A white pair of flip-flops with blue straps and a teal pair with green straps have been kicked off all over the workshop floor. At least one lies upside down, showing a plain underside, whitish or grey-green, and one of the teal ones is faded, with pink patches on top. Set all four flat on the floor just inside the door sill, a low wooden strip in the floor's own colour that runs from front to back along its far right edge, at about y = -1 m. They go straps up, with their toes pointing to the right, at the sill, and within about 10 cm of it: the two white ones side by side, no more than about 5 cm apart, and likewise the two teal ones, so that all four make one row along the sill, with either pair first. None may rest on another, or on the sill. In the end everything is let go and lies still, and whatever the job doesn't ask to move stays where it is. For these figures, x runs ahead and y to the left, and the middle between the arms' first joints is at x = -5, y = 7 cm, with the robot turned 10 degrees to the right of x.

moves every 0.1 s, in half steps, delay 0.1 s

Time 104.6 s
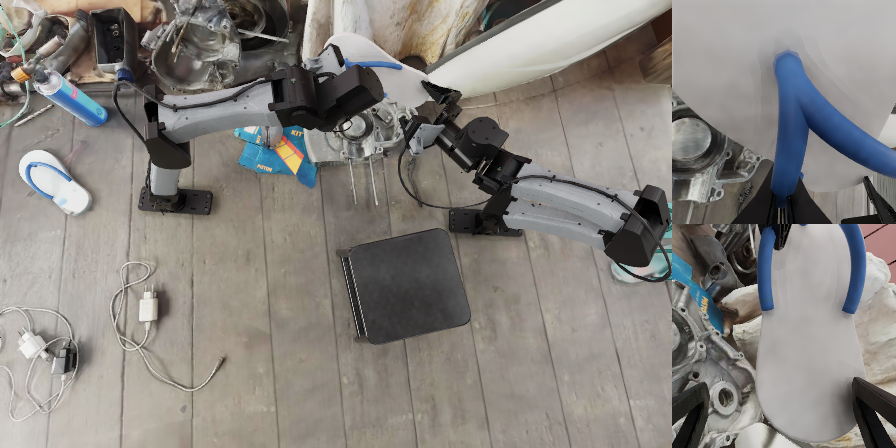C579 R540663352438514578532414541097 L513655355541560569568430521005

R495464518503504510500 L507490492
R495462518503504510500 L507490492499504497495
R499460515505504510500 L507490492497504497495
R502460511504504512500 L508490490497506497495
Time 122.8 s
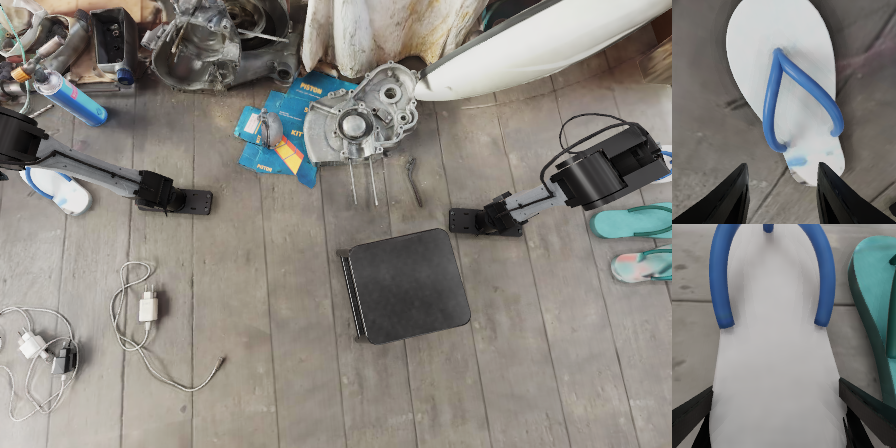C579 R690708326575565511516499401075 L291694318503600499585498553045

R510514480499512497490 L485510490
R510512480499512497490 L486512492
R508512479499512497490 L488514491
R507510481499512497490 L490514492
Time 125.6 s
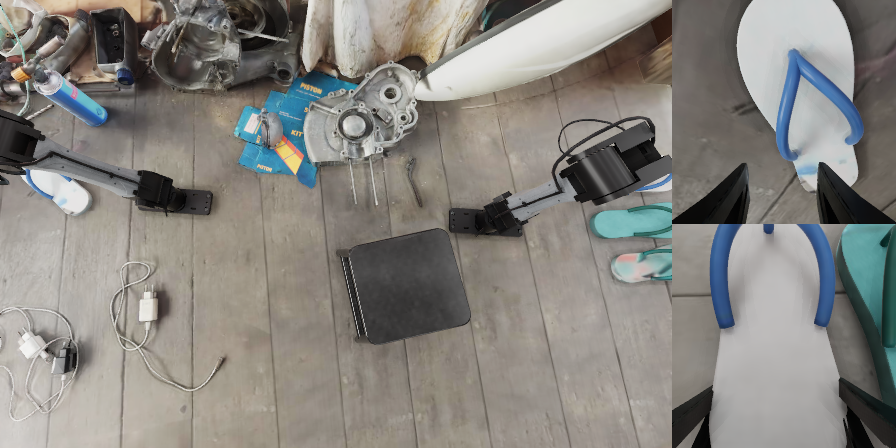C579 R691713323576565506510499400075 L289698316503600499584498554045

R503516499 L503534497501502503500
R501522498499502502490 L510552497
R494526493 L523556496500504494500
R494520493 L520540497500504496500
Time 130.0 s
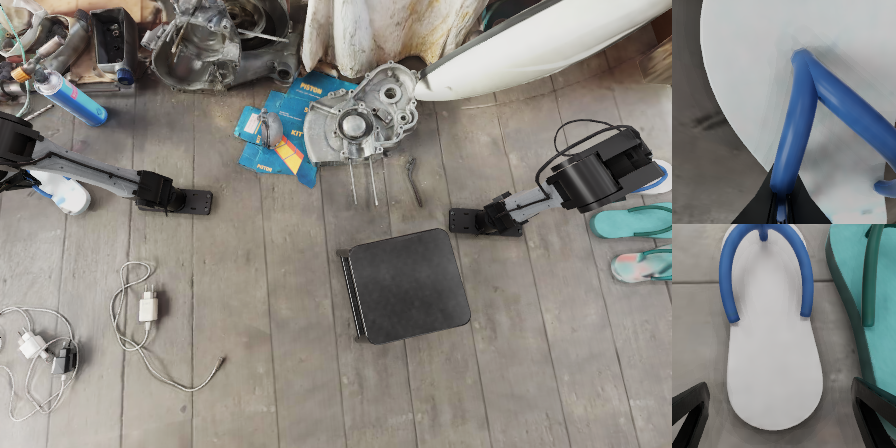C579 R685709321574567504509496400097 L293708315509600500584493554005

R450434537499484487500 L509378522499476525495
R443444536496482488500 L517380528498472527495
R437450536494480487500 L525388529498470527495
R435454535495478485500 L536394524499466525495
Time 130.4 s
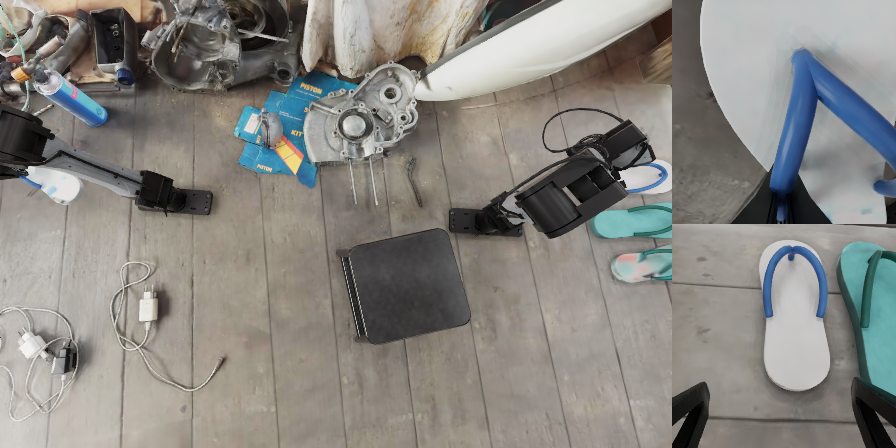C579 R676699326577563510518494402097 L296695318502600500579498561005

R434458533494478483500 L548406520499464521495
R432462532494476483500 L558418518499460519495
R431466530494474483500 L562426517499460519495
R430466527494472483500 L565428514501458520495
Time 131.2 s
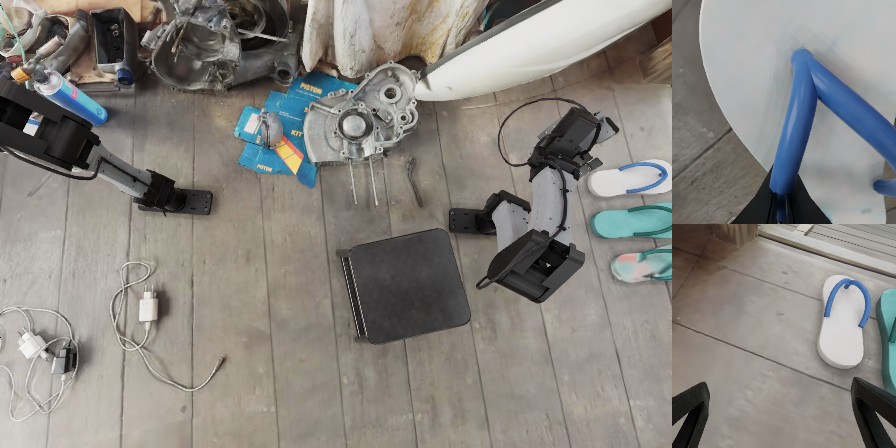C579 R651689337579551535547486413097 L314673326484599502556507582005

R427472528499466480500 L576446508510458523495
R427472528501466481500 L574450507512458524495
R428472526503466482500 L574452509516462525495
R429474522505466482500 L573454511519466524495
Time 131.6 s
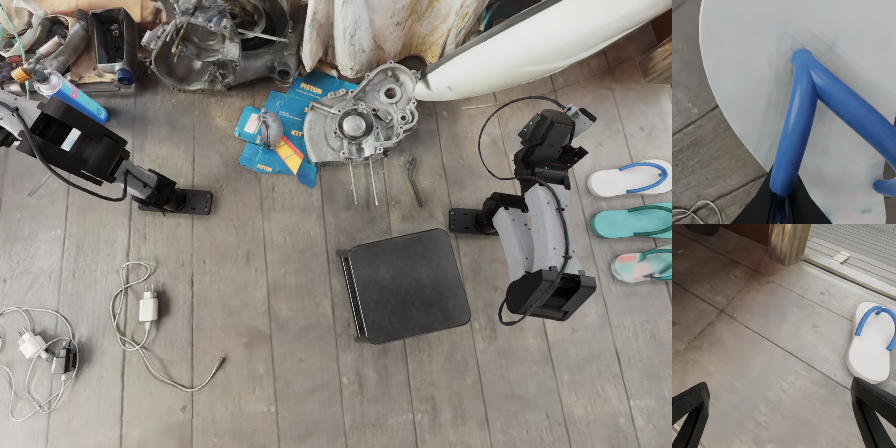C579 R637684343573543553564483425097 L327666330474596505543507590005

R428472522506466483500 L572458514522472521495
R428474522506466483500 L570460518525476520495
R427474517505466482500 L570466524527482514495
R426474515505466482500 L570470524527488508495
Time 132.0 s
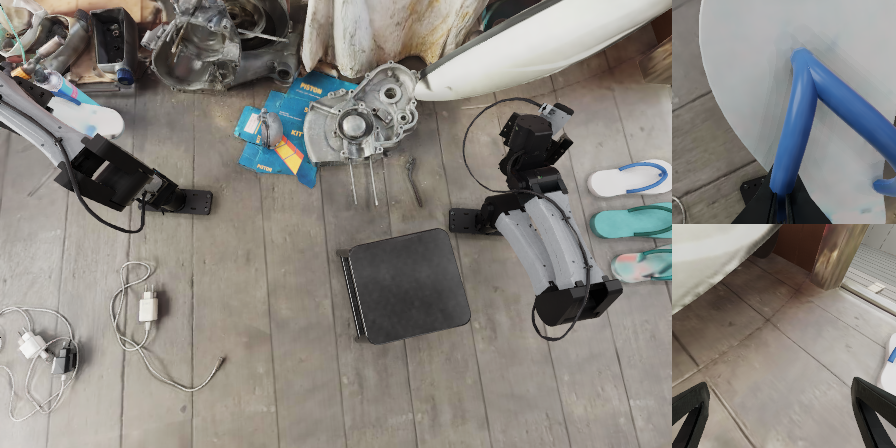C579 R624680348562535571578481441097 L339660335464592515537499593005

R425476512506466483500 L568474524527492502495
R425476512506466483500 L570478524529494498495
R424476510507468481500 L571482527528498494495
R422476507507468481500 L574484526525500490495
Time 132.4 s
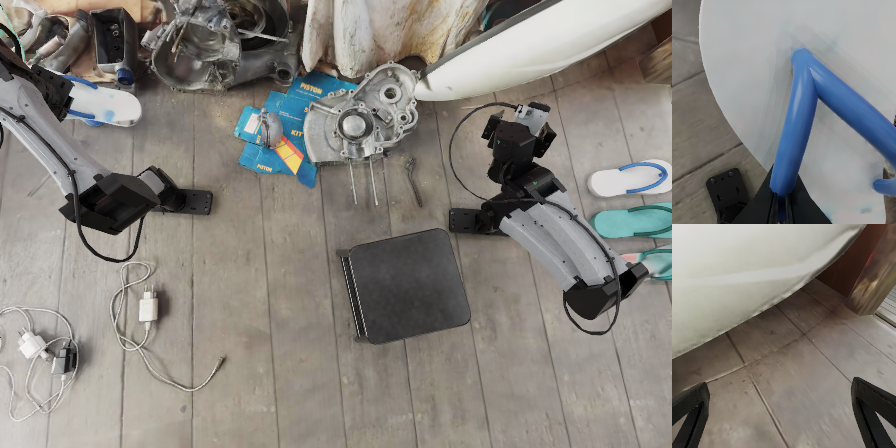C579 R610677350547528584588478458097 L352656341464589529540487591005

R422480503505470481500 L575486528522504487495
R421482500506470479500 L572486529521504484495
R419480499506470479500 L569484533520504486495
R420480497504470478500 L566480534518506487495
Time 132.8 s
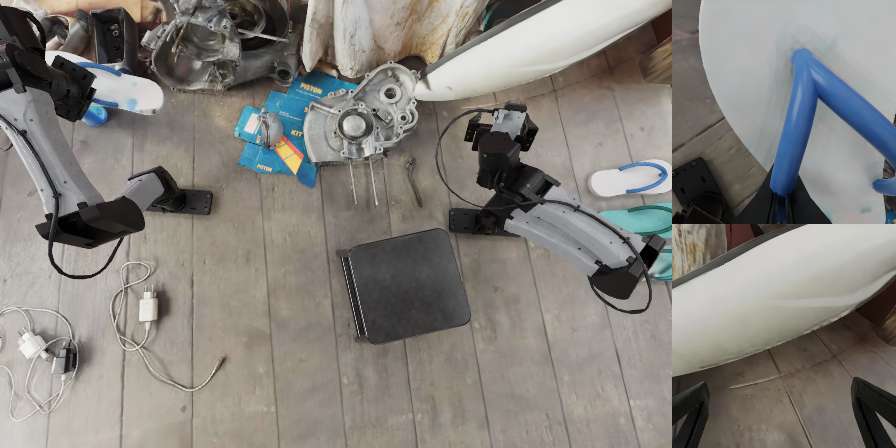C579 R596674351530520593593474476097 L365655348474588541548475584005

R420482496500472477500 L563476537516506491495
R419480493500470477500 L557470541517504496495
R415470493503470482500 L555464547518502498495
R413460493504470484500 L552460550520500499495
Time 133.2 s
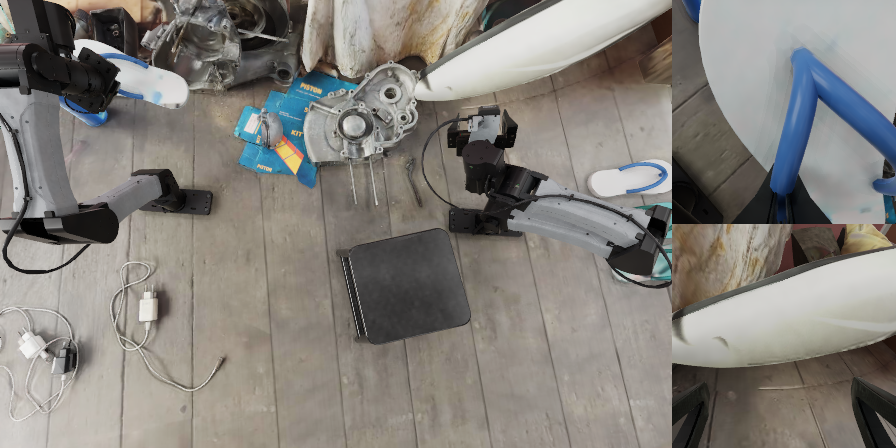C579 R582674350515518597593464492097 L379655354486587546557469576005

R411456492504470484500 L551458547521500501495
R407452492505470487500 L552456543523500502495
R407450492505470487500 L555456540523500502495
R403452491503470486500 L555456540523498502495
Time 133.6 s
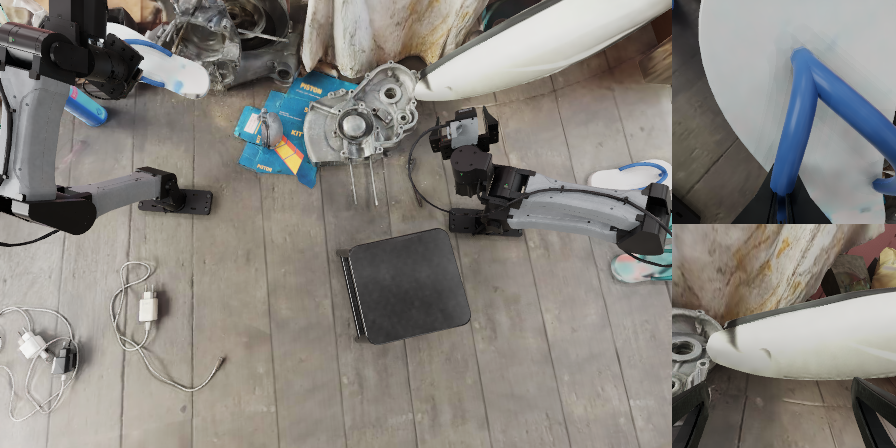C579 R569671349501516599590457506097 L391654361491586550564466569005

R399452490501468485500 L557454536525498501495
R395454488502466488500 L559454535525498501495
R394456487502464488500 L561456530526498499495
R392456487502464488500 L565456527526500499495
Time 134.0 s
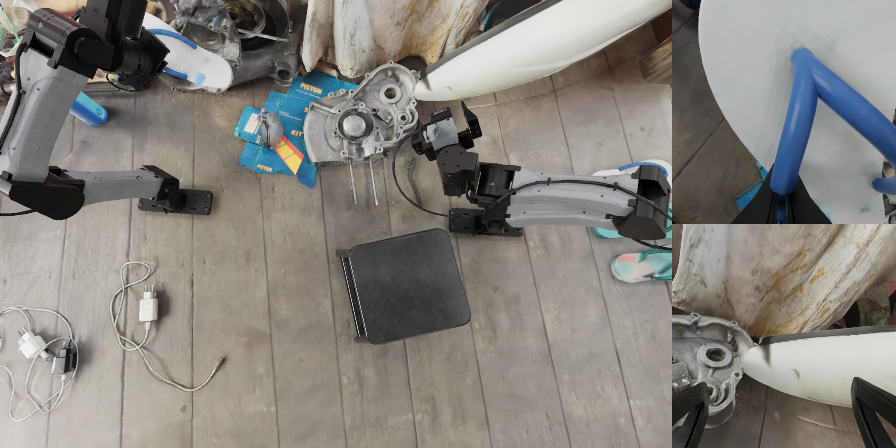C579 R556668348490516598584449517097 L404652366495583555569463562005

R390458486503464486500 L565456520527500497495
R388458485505464487500 L566454518527498497495
R386460485505464487500 L567456515527498495495
R387460483507462488500 L568456513528498494495
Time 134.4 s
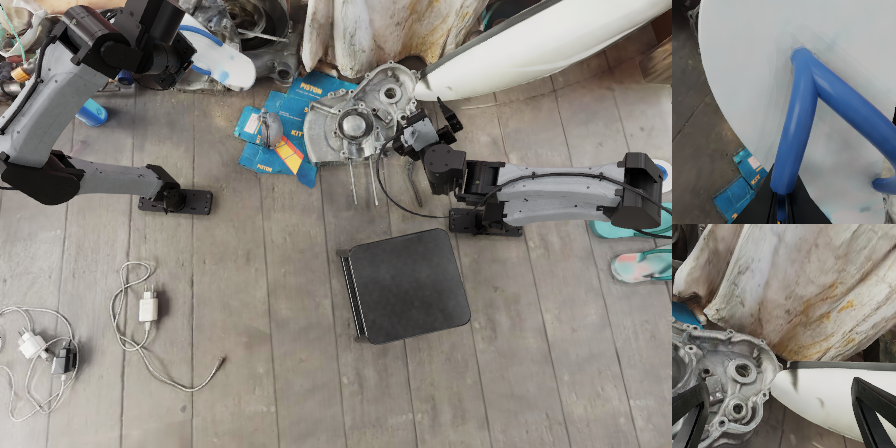C579 R542666347478516596577443527097 L418651368499580560574460554005

R385460482507462488500 L568458507526498493495
R385460482509462488500 L569456505526498493495
R383462481511462489500 L570458501527498491495
R384464479511462489500 L568458496528500489495
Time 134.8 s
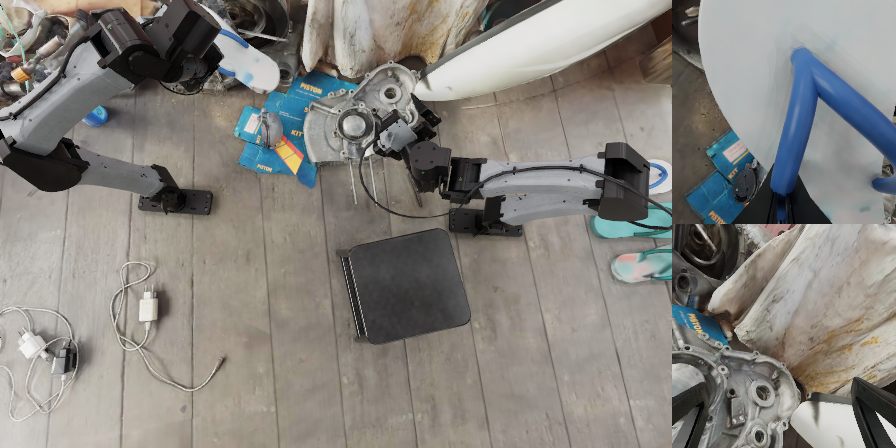C579 R528663346466516593569437536097 L432651367504576565577457546005

R387466481511464489500 L563460492526498488495
R390464480512466490500 L559460490526498488495
R396464482512468492500 L555462491524496488495
R402466482511470493500 L548462491524496488495
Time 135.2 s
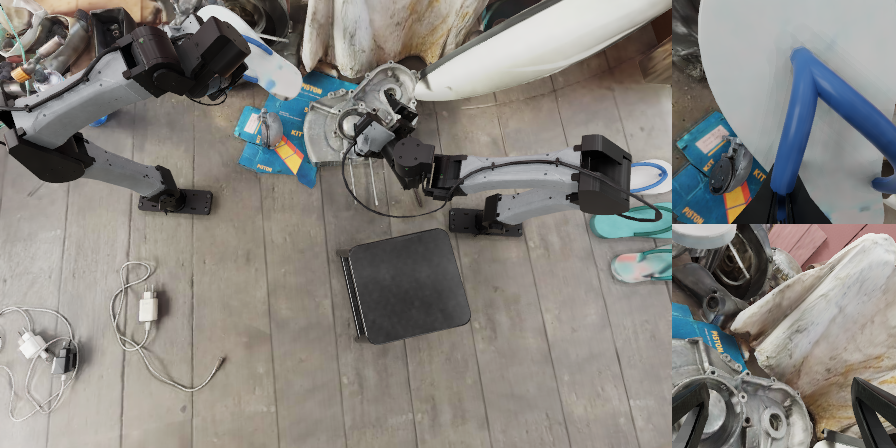C579 R515662346456515588560431541097 L444651364509571569579452539005

R427468485510476497500 L529460498519494488495
R432470487509478499500 L524460498519494488495
R434470488509478499500 L524462498519494488495
R440470490508480501500 L522462498517496489495
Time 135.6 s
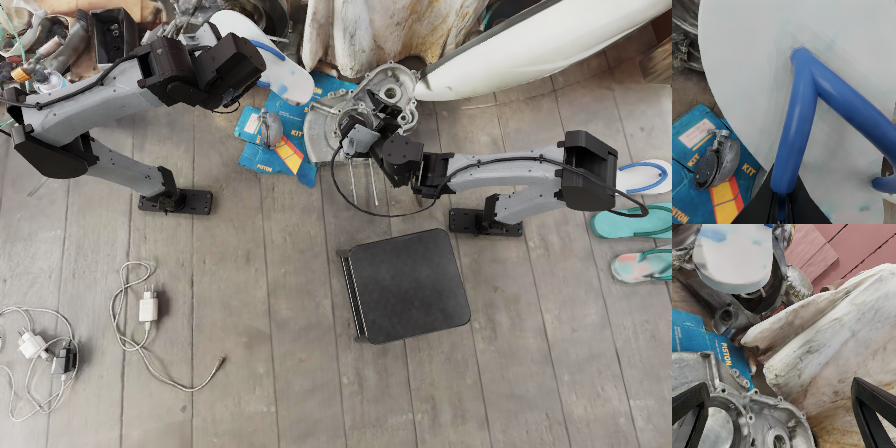C579 R507662346449514585553427543097 L450652362512568572579449535005

R443472491508482501500 L518466498516494491495
R447470493507484503500 L515466499517494489495
R448470495506486502500 L517466500515494489495
R457472494506488502500 L510468502514494490495
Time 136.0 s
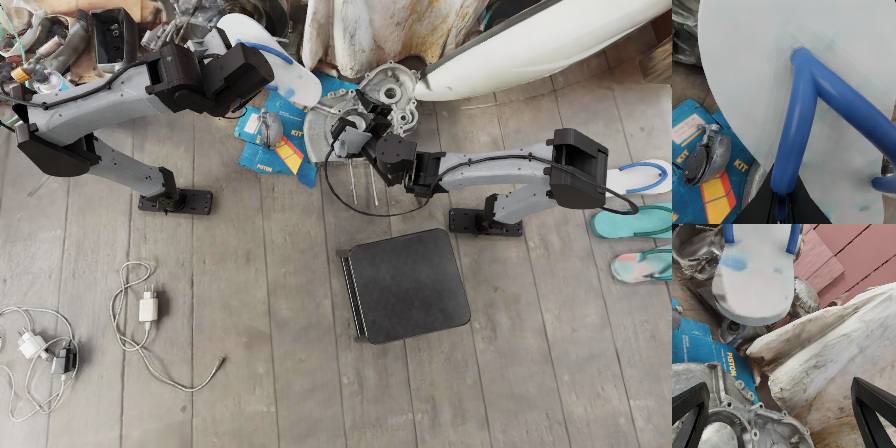C579 R502662345445513583550426544097 L454652360515567573579447532005

R460472498505488504500 L507472503514494492495
R460472500505488504500 L508474501514494492495
R459472502505490504500 L508476501514494492495
R461470502504490506500 L506482502513494494495
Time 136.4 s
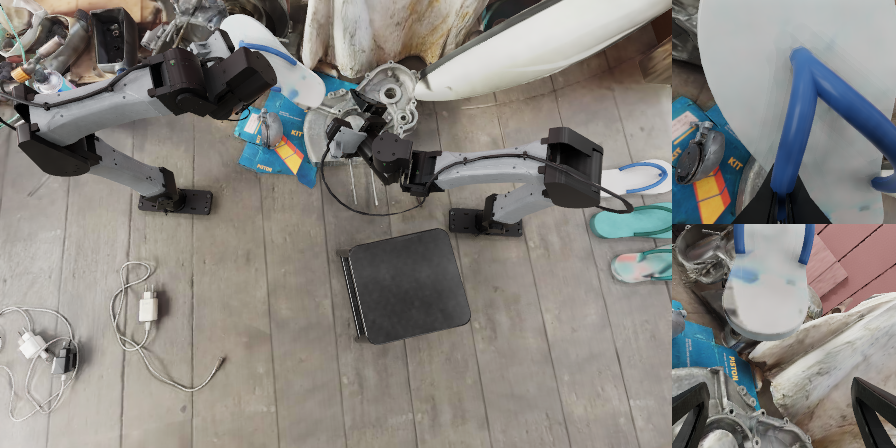C579 R499662346444513582548425545097 L456652359516565574578445531005

R464470504504490506500 L501486503513494494495
R470470501504492506500 L497488503512494496495
R470472499504492506500 L494486504510494497495
R471472498502492505500 L494480504510494497495
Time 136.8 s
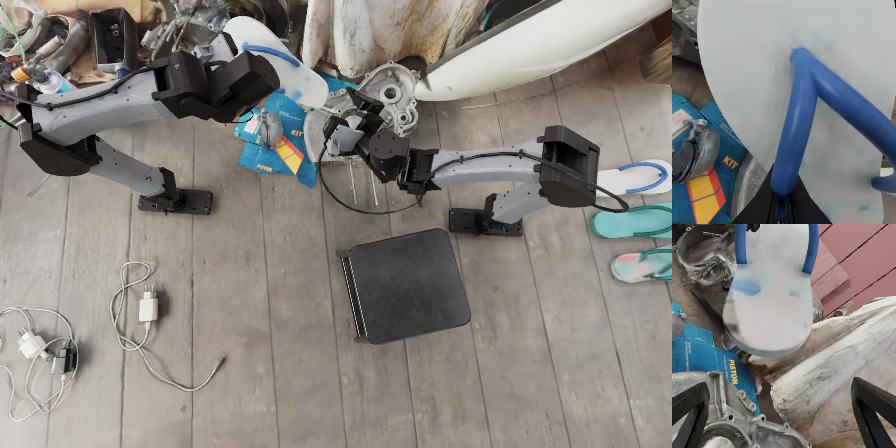C579 R498661346443513581548424545097 L458652359517564575578444530005

R474472496502492505500 L494478504510494495495
R474472496502492505500 L494478504510492495495
R475474497502492505500 L494478504510492495495
R475474497502492505500 L494478504510494495495
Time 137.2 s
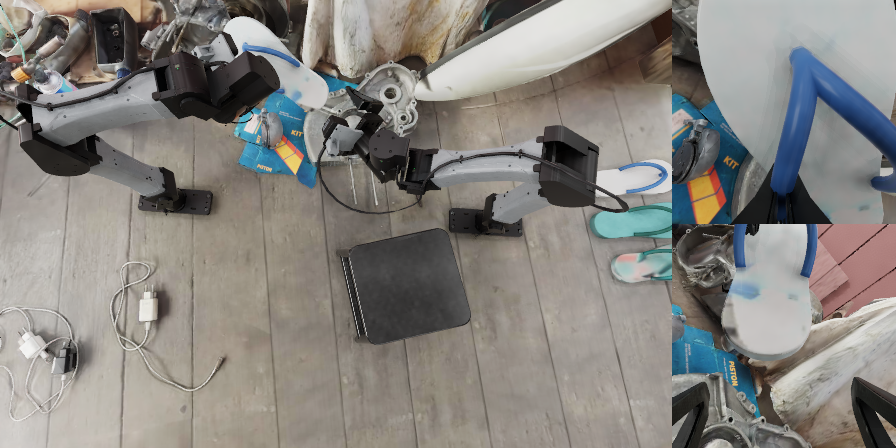C579 R497661346443512581548425545097 L458652359517564575578444530005

R475476497503492503500 L494478504510494497495
R475474497502494505500 L494478504510494497495
R475474497502494505500 L494478504510494495495
R475474497502494505500 L494478504510494495495
R475474497503492503500 L494478504510494497495
R475476497503492503500 L494478504510494497495
R482482497503494503500 L494478504510494495495
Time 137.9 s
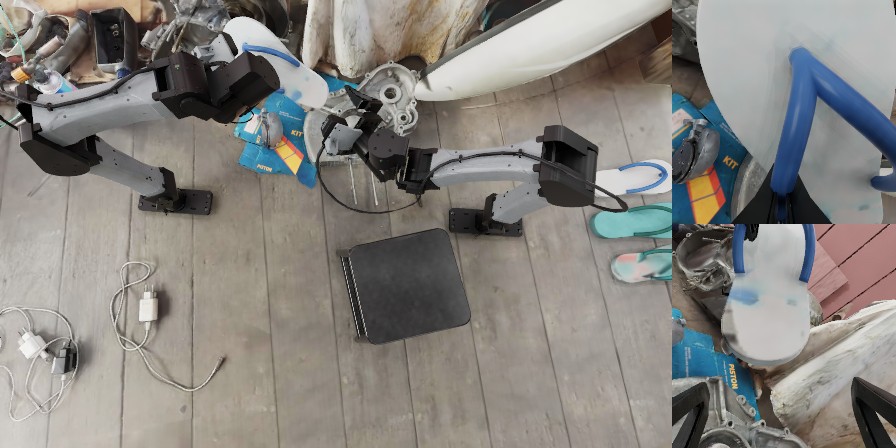C579 R496660346442511581548425545097 L458652359517564575577444530005

R484486498 L494478504510494497495
R484488498 L494478504510494497495
R484486498 L494478504510494495495
R485486499 L494478504510494497495
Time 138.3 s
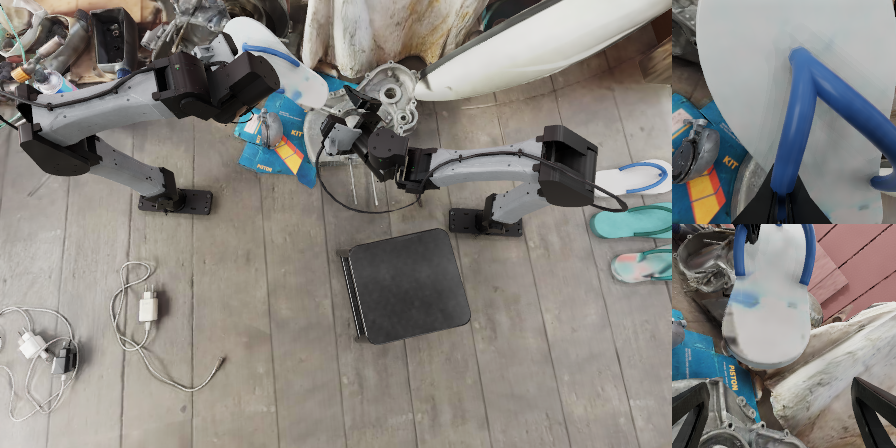C579 R496660346442512581548425545097 L458652359517564575577444530005

R486484497 L494478504510494497495
R486484497 L494478504510494495495
R486484497 L494478504510494497495
R486484497 L494478504510494497495
R486484497 L494478504510494497495
R486486497 L494478504510494497495
R490492498 L494478504510494495495
R494496500 L494478504510494497495
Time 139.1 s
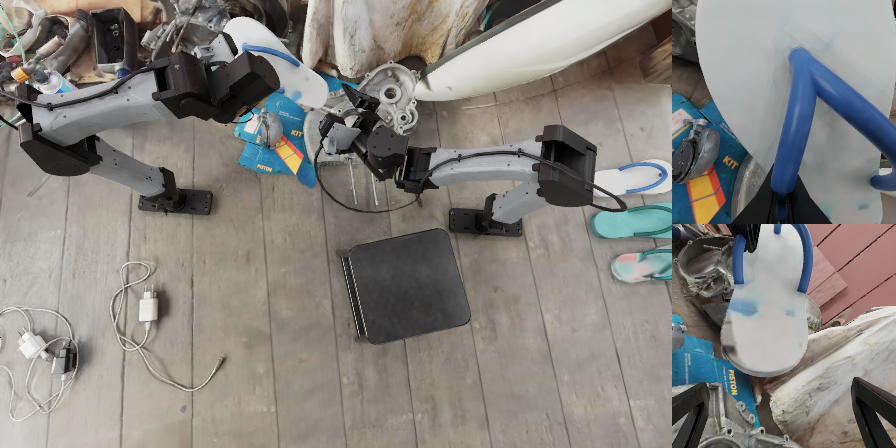C579 R495658346441510580548425545097 L458652359517564575577444530005

R496498499 L494478504510494497495
R496498499 L494478504510494497495
R496498499 L494478504510494495495
R496496499 L494478504510494497495
R496496499 L494478504510494497495
R496496499 L494478504510494497495
R496498499 L494478504510494495495
L494478504510494495495
L494478504510494497495
L494478504510494497495
R487506512494500504500 L494478504510494497495
R477514526490502509500 L494478504510494495495
